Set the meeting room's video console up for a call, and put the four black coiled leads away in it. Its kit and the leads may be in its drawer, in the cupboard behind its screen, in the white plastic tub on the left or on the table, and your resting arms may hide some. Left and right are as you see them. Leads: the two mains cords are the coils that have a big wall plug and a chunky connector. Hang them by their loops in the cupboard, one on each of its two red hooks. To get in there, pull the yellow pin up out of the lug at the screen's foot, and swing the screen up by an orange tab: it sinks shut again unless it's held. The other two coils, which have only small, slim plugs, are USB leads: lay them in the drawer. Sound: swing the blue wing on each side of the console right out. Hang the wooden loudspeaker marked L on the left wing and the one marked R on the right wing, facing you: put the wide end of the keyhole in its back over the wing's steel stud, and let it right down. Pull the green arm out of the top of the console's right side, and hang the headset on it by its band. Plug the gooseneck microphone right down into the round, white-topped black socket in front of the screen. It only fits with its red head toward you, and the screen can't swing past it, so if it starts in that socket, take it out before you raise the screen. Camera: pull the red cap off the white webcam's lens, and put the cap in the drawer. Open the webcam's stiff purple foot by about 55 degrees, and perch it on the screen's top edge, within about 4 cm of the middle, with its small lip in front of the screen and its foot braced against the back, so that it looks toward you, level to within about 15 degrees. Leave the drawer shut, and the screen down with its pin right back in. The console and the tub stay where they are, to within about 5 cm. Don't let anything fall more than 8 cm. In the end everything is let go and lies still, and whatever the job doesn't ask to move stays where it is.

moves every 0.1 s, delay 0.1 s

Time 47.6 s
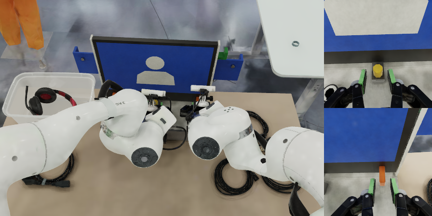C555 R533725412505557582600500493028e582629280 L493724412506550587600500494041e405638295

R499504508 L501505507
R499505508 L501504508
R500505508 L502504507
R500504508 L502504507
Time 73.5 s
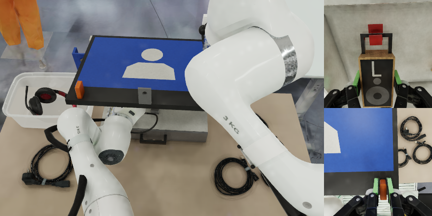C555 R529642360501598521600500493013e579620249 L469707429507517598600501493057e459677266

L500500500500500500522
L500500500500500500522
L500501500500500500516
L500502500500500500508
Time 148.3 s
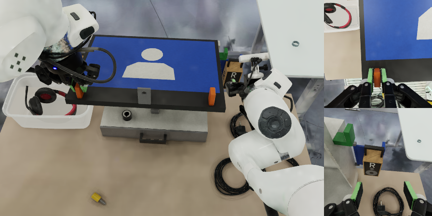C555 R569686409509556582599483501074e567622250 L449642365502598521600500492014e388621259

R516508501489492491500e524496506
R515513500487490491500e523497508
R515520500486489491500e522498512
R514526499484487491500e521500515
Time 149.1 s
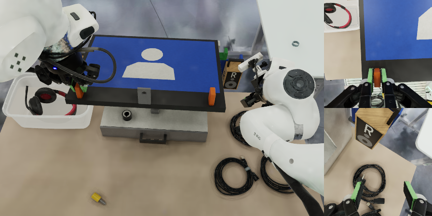C555 R581704407503584554583467545074e584621259 L449642365502598521600500492014e388621259

R507538490483482494500e506505522
R504537488484482494500e503506521
R503535486484482495500e499506520
R503532485485482496500e496506519
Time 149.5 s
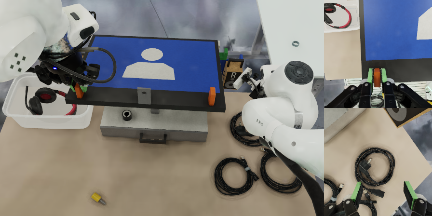C555 R584720401500595532564476573074e586624267 L449642365502598521600500492014e388621259

R503528486486483496500e494507518
R504525486488484497500e493506515
R503521487489486497500e492506514
R501516489490487498500e493505512
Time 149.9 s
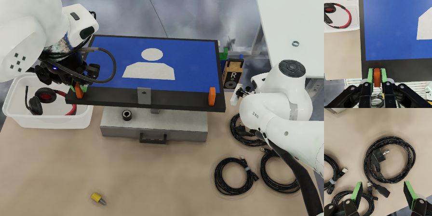C555 R585732395499599512542489590074e584626274 L449642365502598521600500492014e388621259

R502513490492489498500e493505510
R502509493494492499500e494504508
R501507494495494500500e495503505
R500504497497497500500e497502504
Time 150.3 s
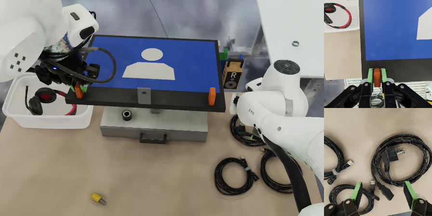C555 R585737391500600502528498596074e582628277 L449642365502598521600500492014e388621259

R501502500e499501502
hold
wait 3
R500516499
R500528498500502500500
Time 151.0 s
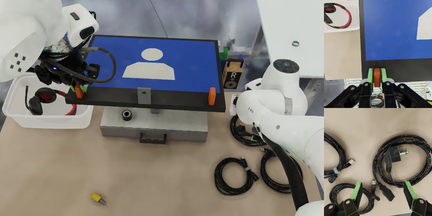C555 R585737390500600500526500596074e582628278 L449642365502598521600500492014e388621259

R499530499
R499520501
R499513500500501500500
R500515499
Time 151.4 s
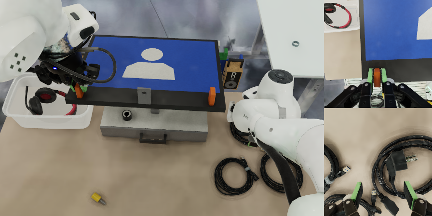C555 R585748390500600500528500596074e580630282 L449642365502598521600500492014e388621259

R499514500
R499510500
R499505500
R500506500
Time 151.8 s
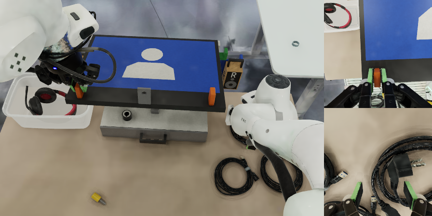C555 R585753389501600500529500596074e580631284 L449642365502598521600500492014e388621259

R499507500
R500508500
R500508501
R500504501
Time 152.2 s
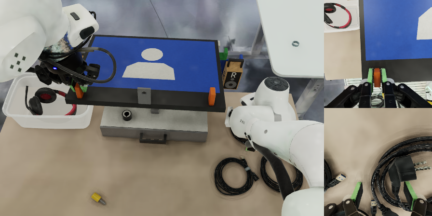C555 R585756389501600500529500596074e580632285 L449642365502598521600500492014e388621259

R499502500
R499500500500501500460
R500500500500501500460
R500500500500500500460
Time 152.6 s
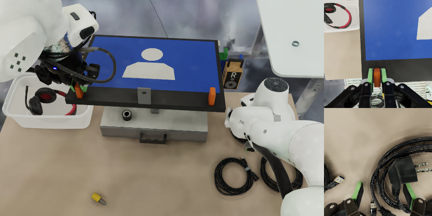C555 R585757389501600500529500596067e579632286 L449642365502598521600500492014e388621259

R500500500500500500460
R500500499500500500460
R500499499500501500460
R500499500500501500460
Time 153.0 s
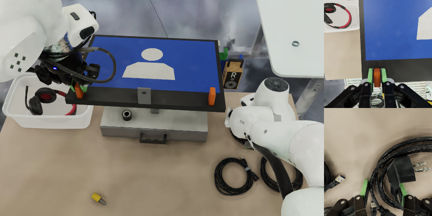C555 R585756389501600500529500596051e579632285 L449642365502598521600500492014e388621259

R500499500500500500460
hold
hold
hold
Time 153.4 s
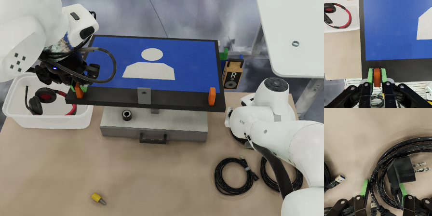C555 R585756389501600500530500596050e579632285 L449642365502598521600500492014e388621259

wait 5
R493479508
R487459517
R486449502501500500490
R492458481502501500490
R498477465503501500490
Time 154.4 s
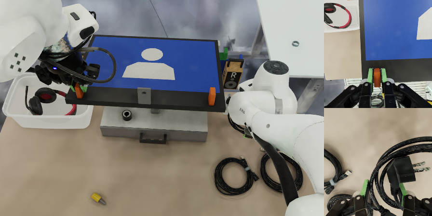C555 R580742394500600501529499596050e580630282 L449642365502598521600500492014e388621259

R499486465504500499490
R500493467504500499490
R499496479503500500490
R499492478503500500490
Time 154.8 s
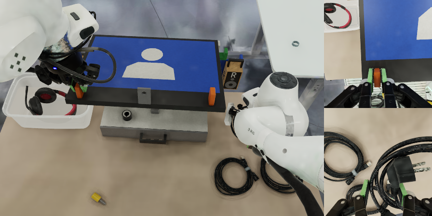C555 R579733378501600506530495595050e585622263 L449642365502598521600500492014e388621259

R499491474504500499490
R498490464504500499490
R499492475503501500490
R499493480503501500490
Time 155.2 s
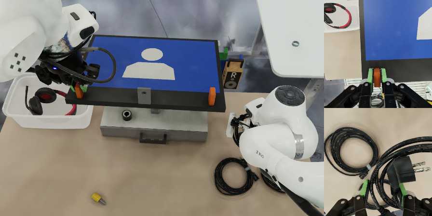C555 R578729366501600510530490595050e589620249 L449642365502598521600500492014e388621259

R496493476504500500490
R494489465505500500490
R497491476504500500490
R489494485505500499490
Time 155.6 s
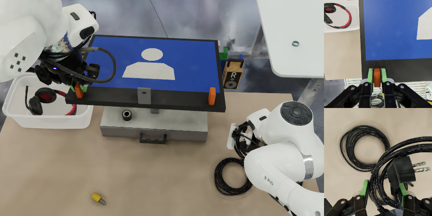C555 R576725356501599515530485594050e593620235 L449642365502598521600500492014e388621259

R478495487507501499490
R473492480508501499490
R472493486508500499490
R469496498508500499490
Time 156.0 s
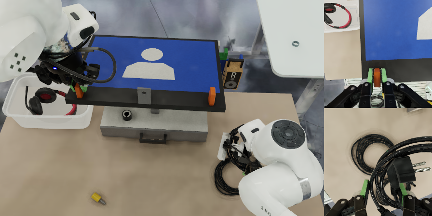C555 R567722349502597524530476592050e595622225 L449642365502598521600500492014e388621259

R466499503508500500490
R468498502508501500490
R468496503508501500490
R468497502507500499490
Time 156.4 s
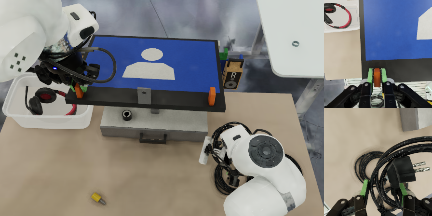C555 R554721350503594535530466589050e593622223 L449642365502598521600500492014e388621259

R469499503507500499490
R468498505508501499490
R468497504508500500490
R468497504508500500490
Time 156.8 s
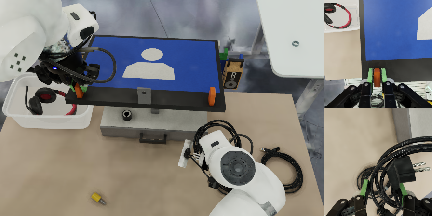C555 R540719351504589544530457585050e588622224 L449642365502598521600500492014e388621259

R468497505508500500490
R467498504508501499490
R467498506508501499490
R467496509510500499490
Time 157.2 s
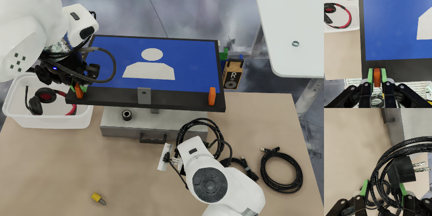C555 R526718352504584554530447580050e583622226 L449642365502598521600500492014e388621259

R470498509509500500490
R476499517510500500490
R478498527513500500490
R483499523511500500490
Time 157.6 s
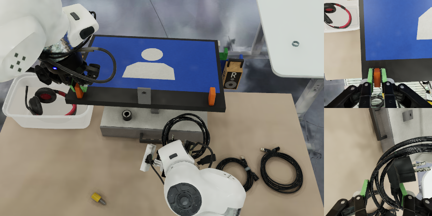C555 R515716358505575566529436571050e576621231 L449642365502598521600500492014e388621259

R490501525510500500490
R495498531512500500490
R496500524508500500490
R497502524507500500490
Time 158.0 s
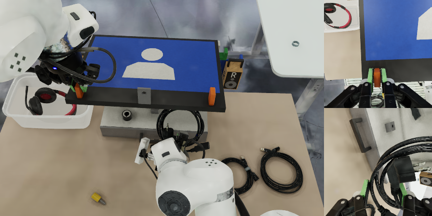C555 R512716369506564577528425560050e571621240 L449642365502598521600500492014e388621259

R499498528511500499490
R499499537514499500490
R499504539511499501490
R498499537512499501490
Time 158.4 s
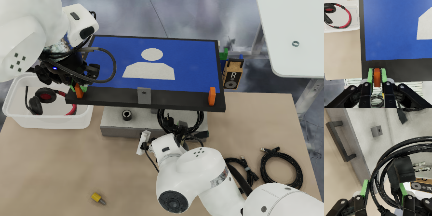C555 R513716381507552585527417548050e572622253 L449642365502598521600500492014e388621259

R497498534513499500490
R499500534513500500490
R499502536512500500490
R498501533510499500490
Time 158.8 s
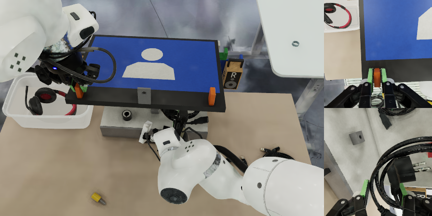C555 R514715394508537593526410534050e576624268 L449642365502598521600500492014e388621259

R499501527508499500490
R499499521506499500490
R498500511504500500490
R498501510
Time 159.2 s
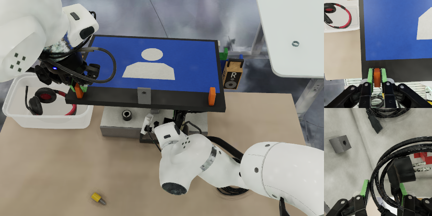C555 R515715406508525597525406522050e579629280 L449642365502598521600500492014e388621259

R499501510
R499501512
R499502510
R498501507
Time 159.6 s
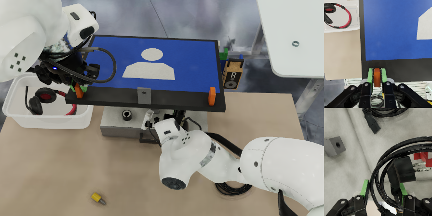C555 R515715411508523597526405520050e579631283 L449642365502598521600500492014e388621259

R498501506
R499502507
R499502508
R498502505
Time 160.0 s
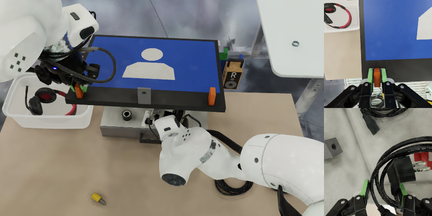C555 R515715413508523597526405520050e580632285 L449642365502598521600500492014e388621259

R498502502
R498501499
hold
hold
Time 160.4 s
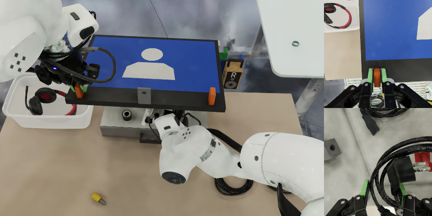C555 R515715415508523597526406521050e580633287 L449642365502598521600500492014e388621259

R499501511501499500490
R499501522
R500502530
R499503528
R498500522
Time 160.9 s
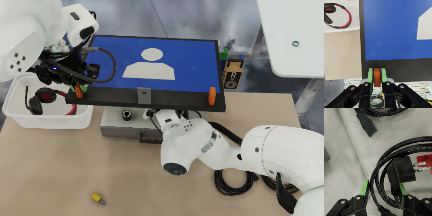C555 R516716423508522597525405520050e581636292 L449642365502598521600500492014e388621259

R498500519
R499501511
R499501510
R499501509
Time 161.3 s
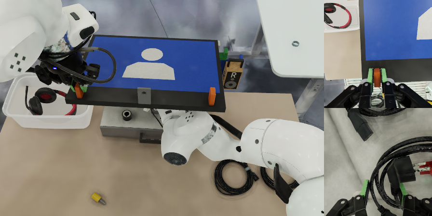C555 R516715430507522597525405520050e582640296 L449642365502598521600500492014e388621259

R499500511
R499502506
hold
R498503499
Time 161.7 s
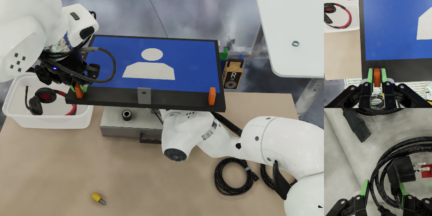C555 R516716433507522597525405520050e582642298 L449642365502598521600500492014e388621259

R500506500
R500507500
R500507500
R499507500
